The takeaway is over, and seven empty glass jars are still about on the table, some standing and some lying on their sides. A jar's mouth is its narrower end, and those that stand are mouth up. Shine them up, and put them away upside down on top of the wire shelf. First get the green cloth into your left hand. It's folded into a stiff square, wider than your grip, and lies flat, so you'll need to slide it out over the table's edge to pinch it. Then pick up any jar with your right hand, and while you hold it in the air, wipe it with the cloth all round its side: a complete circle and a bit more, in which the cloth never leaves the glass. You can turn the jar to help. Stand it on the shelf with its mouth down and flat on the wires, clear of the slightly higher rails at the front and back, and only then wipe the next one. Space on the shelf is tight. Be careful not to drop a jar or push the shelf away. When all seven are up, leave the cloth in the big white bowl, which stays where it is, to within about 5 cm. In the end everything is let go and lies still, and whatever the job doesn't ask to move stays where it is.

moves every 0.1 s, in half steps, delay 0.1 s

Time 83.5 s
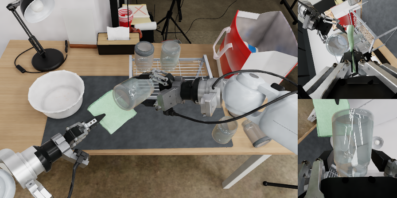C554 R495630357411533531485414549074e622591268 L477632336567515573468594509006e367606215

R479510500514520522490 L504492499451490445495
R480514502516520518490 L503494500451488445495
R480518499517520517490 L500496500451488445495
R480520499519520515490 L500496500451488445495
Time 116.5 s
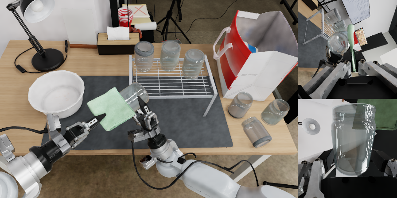C554 R494642361454425547549434443075e598667276 L477632337567517572535407489007e366609215

R554540543491520481490e538494477 L503490500
R553532538491520478490e543488476 L504488499
R560530537492524475490 L503492500
R552526531493520480490 L501496499
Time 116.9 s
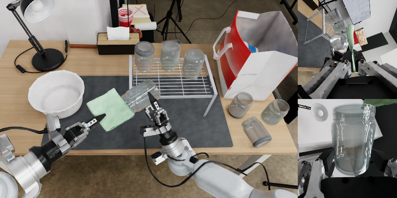C554 R505646369452433557531427439075e605665273 L477632337567517572535407489006e366609215

R548518530493516480490 L501496499527508530495
R556520533492520473490 L501498499555514558495
R552520529494518478490 L497500503541508543495
R550518526493516480490 L499502501541508543495
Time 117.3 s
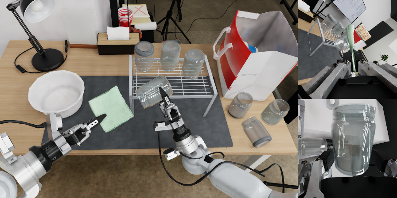C554 R516647374451441564512422438075e614658269 L477632337567517572555423467006e366609215

R558522532492518473490 L499500501557514561495
R555516529494516478490 L500498500540510545495
R552516526493516477490e533478474 L497500503543510548495
R558522529491520468490e539470468 L500500500561514566495
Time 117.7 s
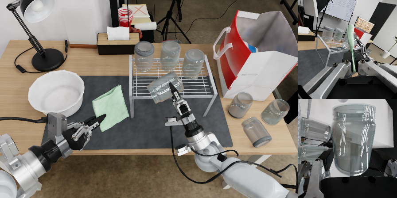C554 R524647379450450571494421439075e621651266 L477631337567517573572463442006e366608215

R581516537493526466490 L500500500569516572495
R572512533495524467490 L500498500571516574495
R563514529493524466490 L499500501569516575495
R565514528493524466490 L500500503568516573495
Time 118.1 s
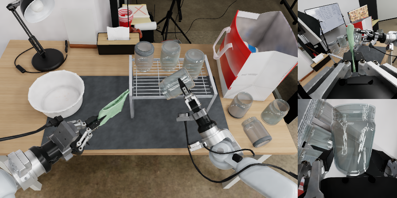C554 R536647384451463579467424444075e627644261 L478631336567516573565536433006e366607215

R559512525495524467490e523476474 L500498503568516573495
R558514523495526467490e518484476 L500500500569516575495e500498500
R554512519496526469490 L500498500569516575495e500500500
R551512516496526469490 L500500500568516573495
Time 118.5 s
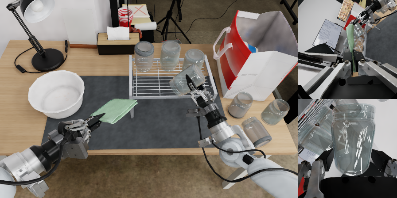C554 R545647389457476587442434453075e632638257 L478631336567515573521590462006e367604215

R545510514496526469490 L501500499568516573495
R542512511496526469490 L501500499568518573495
R536510508496528469490e505498493 L503500497569518575495
R534512505495528470490e502506496 L500502500569516575495
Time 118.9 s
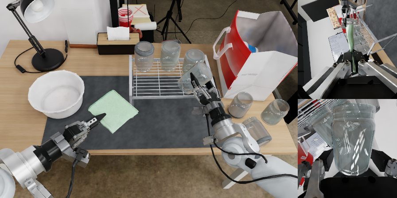C554 R552647391468485593421450465075e633634256 L478631336567515572465593514006e367601216

R528512502494528473490 L501502499569516575495e514438506
R525512501496528471490 L502502496568516573495e519424510
R520510501496528471490 L500504497568516576495
R521512500493528471490 L500506497568516576495
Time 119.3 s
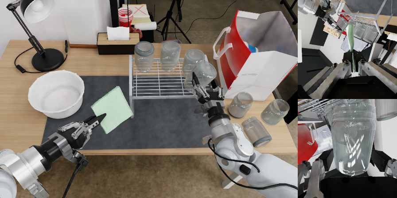C554 R555646391483491598407468481075e632633258 L478631336568514572430542558006e370589217

R521514503492528470490 L499504499568516576495
R522510504492528470490e483506526 L500506497566516575495
R522516507490526471490e478508530 L500504500569516575495
R525518510489526472490 L500506500569516575495
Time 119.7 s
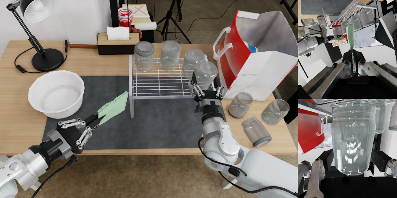C554 R557647391500497600401489499075e629633264 L478631336568515572435467569006e376575220

R522528515493518483490 L499508499551512557495
R519528518498508494490 L497508500532506539495
R525536516497506497490 L496506501522504528495
R523534511497508497490 L499504499519504521495e501498501
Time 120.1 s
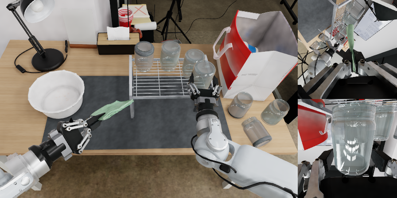C554 R557649394507500600400498507075e625634269 L478632336568516571461425554006e381568223

R519532510497506497490 L499504501516504518495e500500503
R522532510497506497490 L499504501516504518495
R525530510496506498490 L497502503515502516495
R521530505496506498490 L497502503508500509495
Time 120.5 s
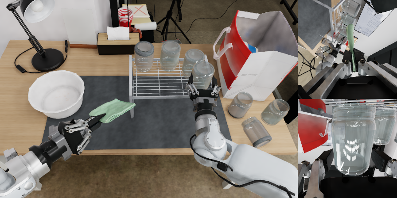C554 R557652396507500600400499507075e624635270 L478632336568516571474414544006e381567223

R521528503499506499490 L497504500
R521524500
R524522500496506498490
R523518501496506498490
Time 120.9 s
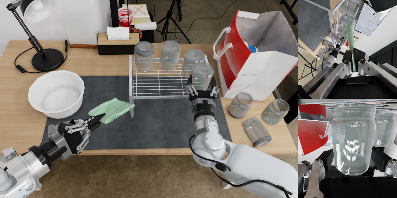C554 R557653396507500600400499507075e624636270 L477632336568516571476413543006e381567223

R523514501
R523512501
R523512501
R517512501
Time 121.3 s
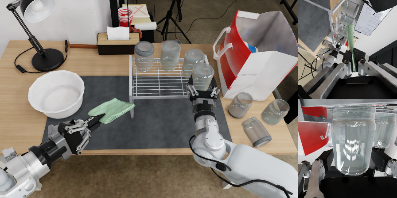C554 R558654396508501600400499508075e624636270 L477632336568516571476413543006e381567223

R511510501
R506506500
R504504499
hold
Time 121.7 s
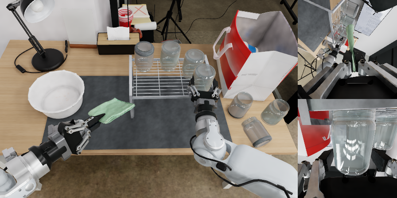C554 R560655396509501600400500509075e624636270 L477632336568516572476413543006e381567223

hold
hold
hold
R500500500500500500514 L500500500507502507495
R499500499500500500513 L500500500515504516495
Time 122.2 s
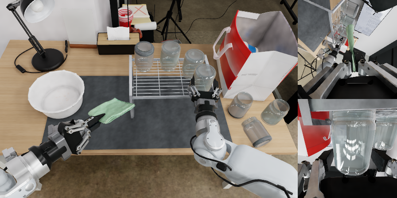C554 R560655396510501600400500510075e624636270 L477632336568516571477412542006e382567223

R499498499500500500512 L499500501517504519495
R497498497 L499500501516504518495
R497484479 L499500501516502518495
R495468461 L497500503519502518495
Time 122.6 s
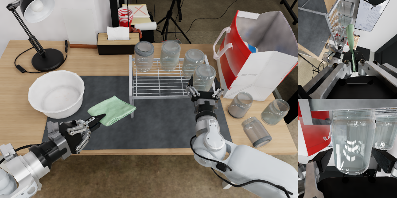C554 R560655395510501599401500510087e625635269 L477632336568517571491405531006e383565224

R491458457 L500502500515504516495e526470517
R490462461 L500506500509502510495e533462519
R492470467 L500506500506502510495
R492474473 L499506501505502509495
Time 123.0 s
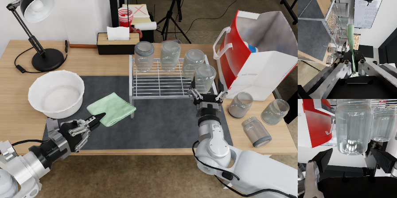C554 R560649388510501599401500510087e628633266 L477631336568516572501402521006e387560226

R494480481 L499502501504502504495
R495484486 Le529472514
R497488487 Le536466519
R497488487 L499506501
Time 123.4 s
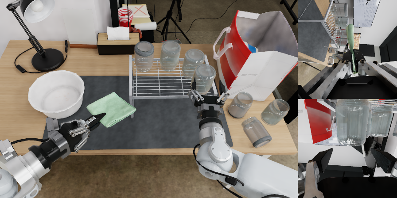C554 R559645384510501599400500510087e629632265 L478631336568516571504402518006e390557228

R497488487 L499504501
R497486487 Le528476513
R495486488 Le536470516
R496490493 L499504499
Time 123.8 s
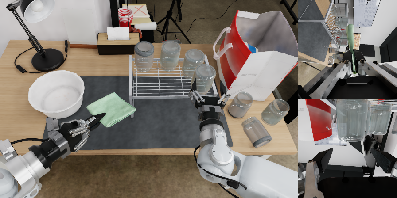C554 R558643381510501599400500510087e630631264 L477632337568516571504402519006e393554229

R497496497
Le517488507
Le517488507
hold
